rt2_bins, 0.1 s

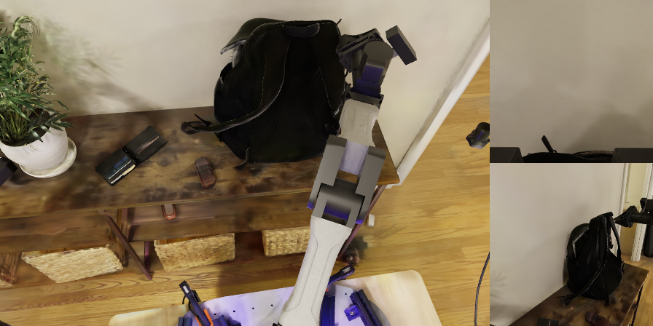R 649 -279 363, 97 -26 0, -18 -66 -73, 22. Camera -70 93 999, 54 -9 -84, -16 -99 1

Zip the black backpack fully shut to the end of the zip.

0 128 128 128 128 129 128 178
